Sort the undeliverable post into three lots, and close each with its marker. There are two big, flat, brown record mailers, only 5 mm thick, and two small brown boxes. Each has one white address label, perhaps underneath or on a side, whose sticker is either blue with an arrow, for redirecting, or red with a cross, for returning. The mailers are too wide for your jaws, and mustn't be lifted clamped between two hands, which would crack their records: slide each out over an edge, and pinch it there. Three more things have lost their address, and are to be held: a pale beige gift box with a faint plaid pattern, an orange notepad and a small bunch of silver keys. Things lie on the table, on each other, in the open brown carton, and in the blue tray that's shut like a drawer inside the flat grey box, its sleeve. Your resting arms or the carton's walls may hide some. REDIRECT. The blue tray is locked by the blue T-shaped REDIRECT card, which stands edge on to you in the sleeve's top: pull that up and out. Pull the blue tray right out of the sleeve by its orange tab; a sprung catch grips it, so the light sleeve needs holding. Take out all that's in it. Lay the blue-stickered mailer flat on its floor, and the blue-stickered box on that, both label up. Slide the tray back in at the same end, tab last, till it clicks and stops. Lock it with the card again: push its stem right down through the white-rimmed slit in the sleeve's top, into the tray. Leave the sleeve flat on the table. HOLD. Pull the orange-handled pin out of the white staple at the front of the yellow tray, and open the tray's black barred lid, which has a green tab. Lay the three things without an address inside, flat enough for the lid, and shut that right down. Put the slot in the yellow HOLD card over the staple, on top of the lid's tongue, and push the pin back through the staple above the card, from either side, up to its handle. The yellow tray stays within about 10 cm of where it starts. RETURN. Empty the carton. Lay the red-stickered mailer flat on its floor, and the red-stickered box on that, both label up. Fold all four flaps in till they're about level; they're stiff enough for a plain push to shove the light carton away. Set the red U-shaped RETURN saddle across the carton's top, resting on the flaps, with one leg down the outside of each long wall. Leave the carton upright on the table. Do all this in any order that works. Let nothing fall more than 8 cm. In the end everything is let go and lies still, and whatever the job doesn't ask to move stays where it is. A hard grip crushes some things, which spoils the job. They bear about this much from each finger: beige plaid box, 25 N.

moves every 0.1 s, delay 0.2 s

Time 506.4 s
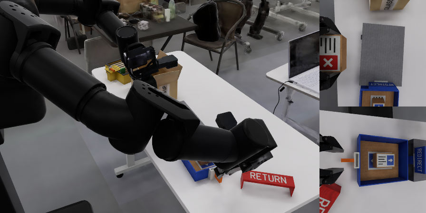C534 R548677417484590539593500538033e488587366 L490653487515599507542500409066e429582547

L503477535e488468520
L502486533
L500492532501499499490
L499497534
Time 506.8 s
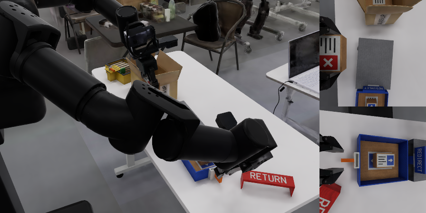C534 R548677417484590539593500538033e488587366 L491643499515599507543500410066e424573554

L500498539501498500490e483487514
L501498526e491487508
L501497526
L500498531500499499490
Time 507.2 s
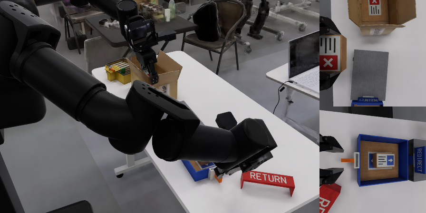C534 R548677417484590539593500538033e488587366 L490643511515599508544501410066e419569559

L500498541
L500498526
L500498526
L500499531500499500490
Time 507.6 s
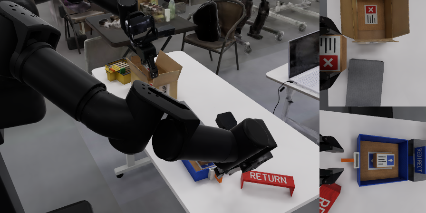C534 R548677417484590539593500538033e488587366 L489643523515599508545500411066e414567563

L500498542
L501498526
L501498526
L500498531500499499490
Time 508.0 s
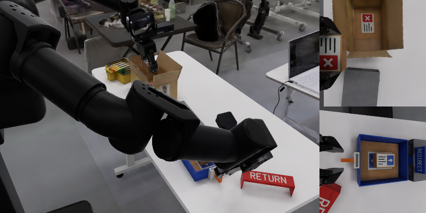C534 R548677417484590539593500538033e488587366 L489643534515599508546500411066e410566565

L499498541
L500498526
L500501525
L500504530500499500490
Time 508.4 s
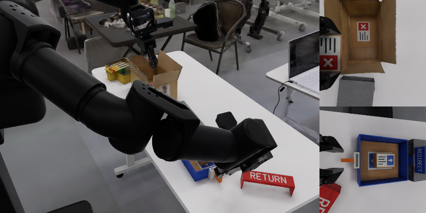C534 R548677417484590539593500538033e488587366 L488643544515599508547500412066e407565566

L499505537
L499511534
L499517532e499511500
L498520528501498500490e500513499
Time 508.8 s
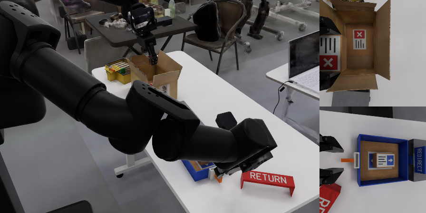C534 R548677417484590539593500538033e488587366 L488645557515599508547500412066e406566566

L499513515
L499511511
L500512511
L499513511
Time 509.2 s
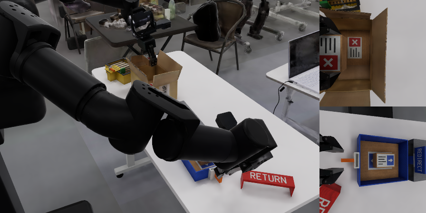C534 R548677417484590539593500538033e488587366 L488652565515598509549500413066e406569566

L500511508
L500509507
L499507506
L499506505
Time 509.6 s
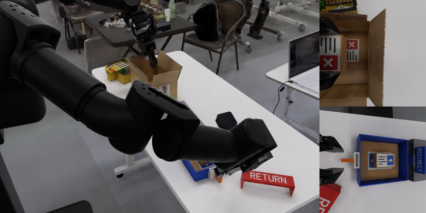C534 R548677417484590539593500538033e488587366 L488656569515598509549500413066e407570566

L500506505
L500506505
L499506505
L500503503
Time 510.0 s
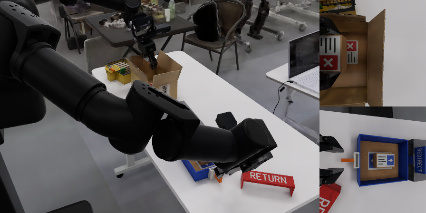C534 R548677417484590539593500538033e488587366 L488659571515598509549500413066e408571565

hold
hold
hold
hold
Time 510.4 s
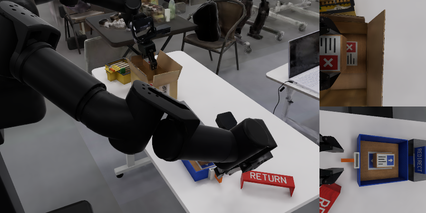C534 R548677417484590539593500538033e488587366 L487660572515598509549500413066e409572565

L499514500
L498529500
L496537499
L496537500
L498535500
L498531500
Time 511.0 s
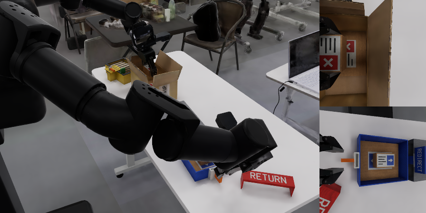C534 R548677417484590539593500538033e488587366 L487672572516598509549500413066e411576563

L498522500
L498517500
L499516500
L500515500
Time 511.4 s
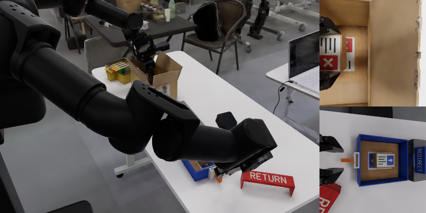C534 R548677417484590539593500538033e488587366 L487681572515598509549500413066e413581560

L499512500
L500509501e500509497
L499508500e500509497
L500505498
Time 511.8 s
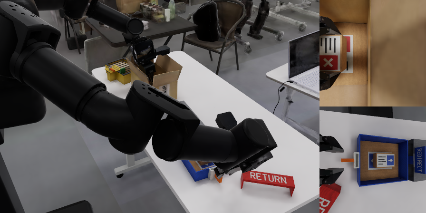C534 R548677417484590539593500538033e488587366 L487686572515598509548501412066e415584559

L500505499
L501506501
L501507500
L500504500500499500524
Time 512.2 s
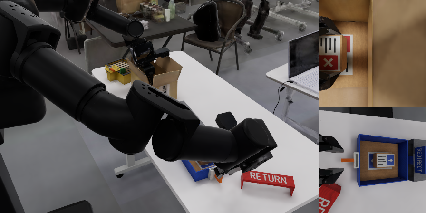C534 R548677417484590539593500538033e488587366 L487688572515598509549500413066e415586558

L500502500500499500524
L500501500500500500520
L499501500500500500507
hold
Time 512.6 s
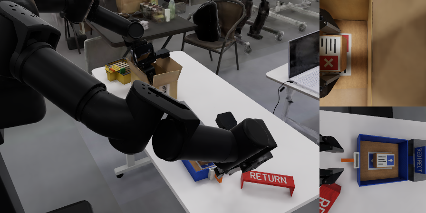C534 R548677417484590539593500538033e488587366 L487689572515598509549500413088e415586557

hold
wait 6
L498486499
L496473498
L497457498
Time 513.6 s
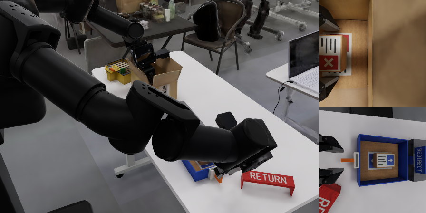C534 R548677417484590539593500538033e488587366 L485689571514599509549501413089e413585559

L497449496
L497445496
L496445496
L498444501500500498492
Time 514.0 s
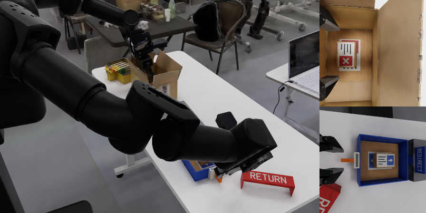C534 R548677417484590539593500538033e488587366 L483671570514599509549501413089e406578565

L499443505501500497492e480486509
L500447514502500494468e478489509
L499454520502500492472
L495474530505499492460
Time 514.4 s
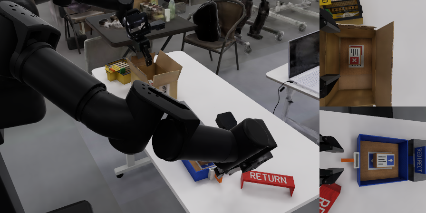C534 R548677417484590539593500538033e488587366 L481650572518598510549500413075e397572569

L496489535506499490460
L493499535505499490460
L494501522503499494474
L496512516502499496479
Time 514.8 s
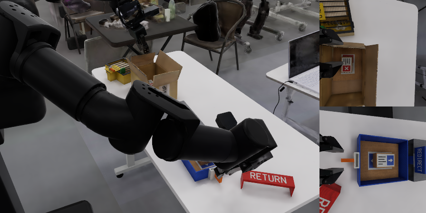C534 R548677417484590539593500538033e488587366 L479643585530594518550500414022e389570571

L498524516502500495487
L494528517503499496500
L500518498
L509508480
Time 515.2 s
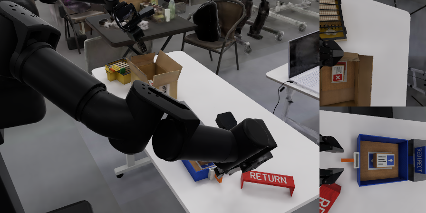C534 R548677417484590539593500538033e488587366 L478650593537590522551500414000e385571572

L515507473
L514512474
L512519475e512516495
L510524477e512519495
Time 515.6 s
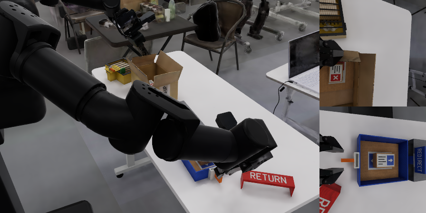C534 R548677417484590539593500538033e488587366 L482653586536590524553501415000e386574571

L506529484
L503530490
L500524495
L498518498
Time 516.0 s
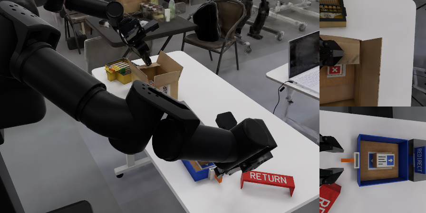C534 R548677417484590539593500538033e488587366 L485661580537590523552500414000e389579569

L498492497
L499469495
L506449492
L511440489
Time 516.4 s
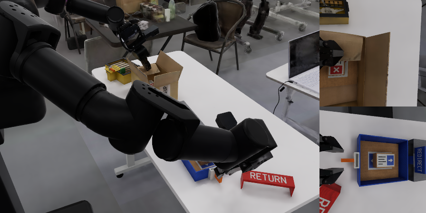C534 R548677417484590539593500538033e488587366 L484662578535591522552501414000e390579569

L512442484
L512446482e505493501
L514461476e509499498
L517475470
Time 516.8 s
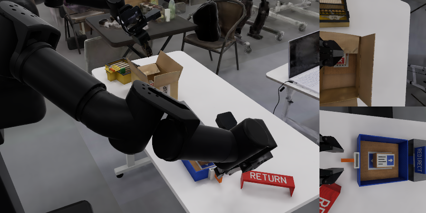C534 R548677417484590539593500538033e488587366 L487640573535591523552501415000e390574570

L514487470
L515491470
L516495467
L517498463
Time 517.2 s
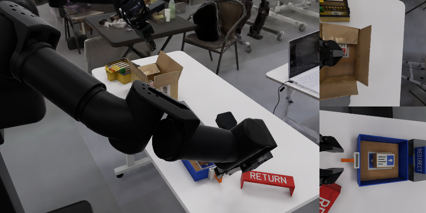C534 R548677417484590539593500538033e488587366 L492634564535591523552501415000e394575569

L511500474
L510502474
L512502470
L515502461
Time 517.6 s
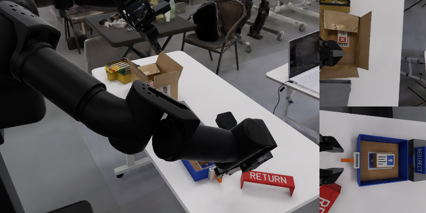C534 R548677417484590539593500538033e488587366 L498632552536590523553501415000e402577567

L510501474
L509509477
L510517476
L509520474
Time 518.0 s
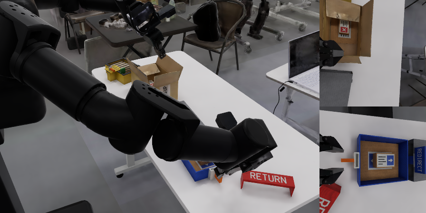C534 R548677417484590539593500538033e488587366 L502633541537590523552500415000e408579563

L506525482
L506531486
L504537485
L502523490e506504495
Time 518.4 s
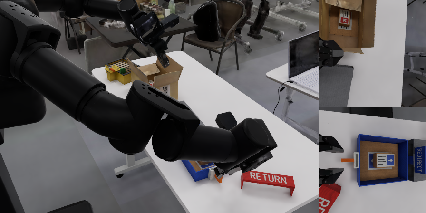C534 R548677417484590539593500538033e488587366 L506643533537590523552500414000e412583560

L501524492e506504495
L505528492
L504536489
L501526491
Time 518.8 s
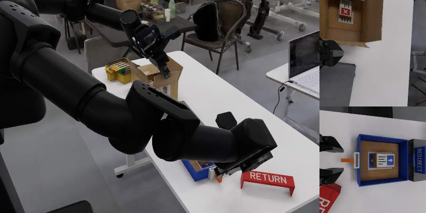C534 R548677417484590539593500538033e488587366 L507653530537590522552500414000e415587557

L499503505
L500485516
L505479524
L509479525
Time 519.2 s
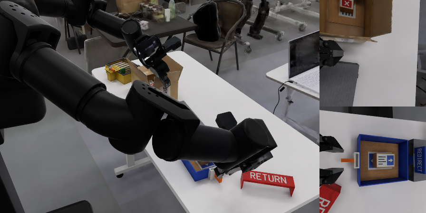C534 R548677417484590539593500538033e488587366 L506658531535591522551501414000e415588556

L502485527
L494489528
L488498528
L487503526
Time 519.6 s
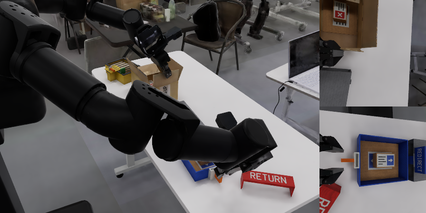C534 R548677417484590539593500538033e488587366 L507653540536591522551500414000e412584560

L492503517
L493507512
L494512510
L492513512e492508501
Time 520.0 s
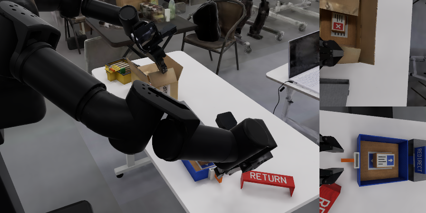C534 R548677417484590539593500538033e488587366 L503653548537590522551500414000e407583563

L494510509e494507500
L496509505
L498508504
L498508503
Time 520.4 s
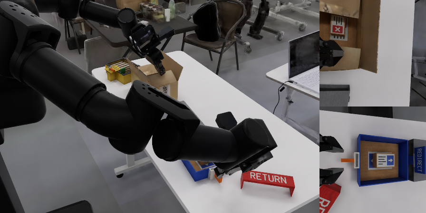C534 R548677417484590539593500538033e488587366 L501658551537590522551500414000e405585563

L498508503
L498509503
L498509503
L498506502
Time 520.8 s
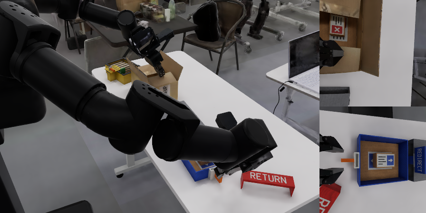C534 R548677417484590539593500538033e488587366 L501660552537590522551500414000e405586563

L499503501
hold
hold
hold
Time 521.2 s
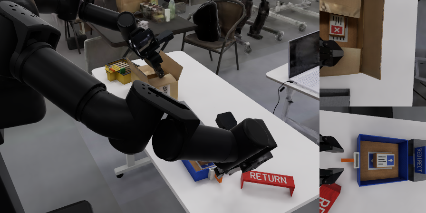C534 R548677417484590539593500538033e488587366 L500662553537590522551500414000e404586563

L499505501
L499510501
L497489501
L495467500
L491451501
L488447501
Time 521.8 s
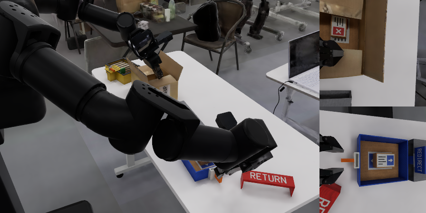C534 R548677417484590539593500538033e488587366 L498659553535591522552501414000e402585564

L477465501
L470482501
L466493501e467499508
L477496499e477502504
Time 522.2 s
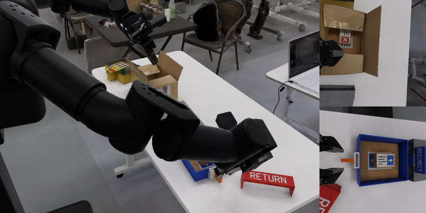C534 R548677417484590539593500538033e488587366 L489644553536590522551500414000e394580568

L481498499
L481499499
L482499501
L486499500
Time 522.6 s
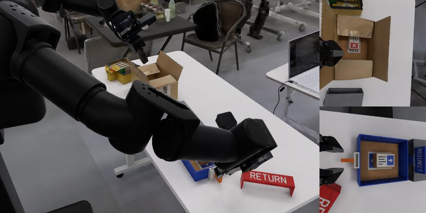C534 R548677417484590539593500538033e488587366 L480644553536591522552500414000e385579570

L489499500
L491499500
L492499499
L493499500
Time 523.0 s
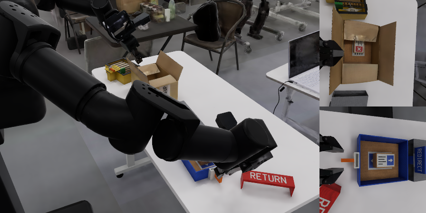C534 R548677417484590539593500538033e488587366 L475644553536591522551500414000e380578571

L493499500
L493499500
L496499500
hold
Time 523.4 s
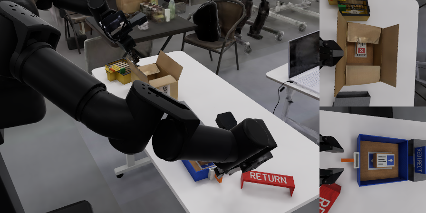C534 R548677417484590539593500538033e488587366 L472644553536591522552500414000e377577571

hold
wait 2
L514499507
L526499514
L533498517
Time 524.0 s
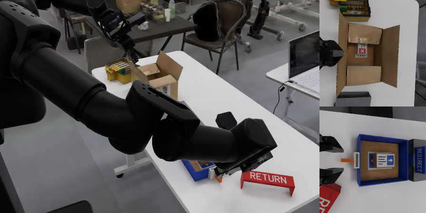C534 R548677417484590539593500538033e488587366 L472644555536591522551501414000e378577571

L534497517
L535497518
L535497518
L534498518
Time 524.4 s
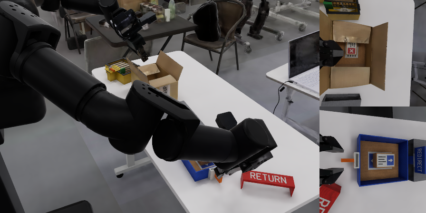C534 R548677417484590539593500538033e488587366 L485644562536591522551500414000e388579570

L534498517
L533498517500501500500
L533498517e533502487
L533498518e535501485
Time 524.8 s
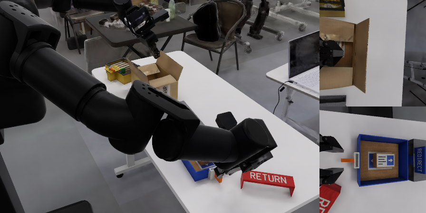C534 R548677417484590539593500538033e488587366 L498644569536591521551500414000e400579566

L534498515
L532503516
L532508517
L521508511
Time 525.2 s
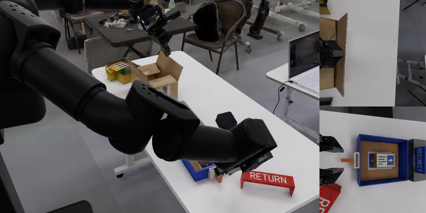C534 R548677417484590539593500538033e488587366 L511645576537591521550500414000e413578561

L513516506
L510527505
L506527503
L494507496
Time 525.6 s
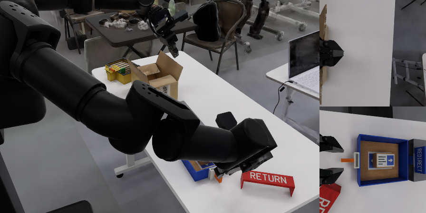C534 R548677417484590539593500538033e488587366 L518652580537590521550500414000e422578556

L484490491
L479487488
L477491486
L476498484
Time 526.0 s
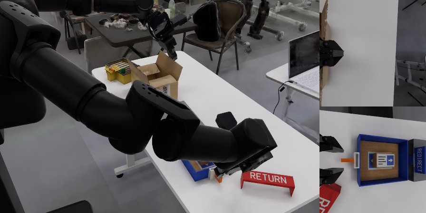C534 R548677417484590539593500538033e488587366 L514651577536591522551501414000e418580557

L475502485
L475509486e474515508
L477513486e476516505
L480520487
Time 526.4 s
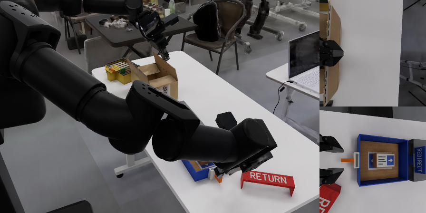C534 R548677417484590539593500538033e488587366 L504651572537590522551501414000e407583563

L482523489
L487523493
L491522495
L494518496
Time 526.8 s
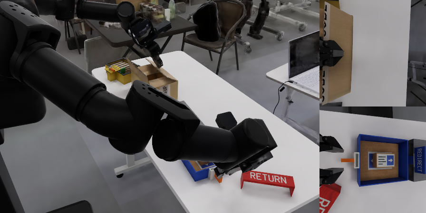C534 R548677417484590539593500538033e488587366 L498659568537590522551500414000e400588564

L496515497
L495493497
L493474496
L485461491
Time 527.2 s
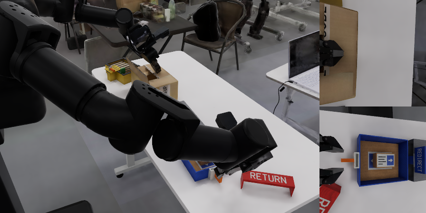C534 R548677417484590539593500538033e488587366 L496662567536591522551500414000e397589564

L479455487
L474460484
L473465484
L471476483e472495505
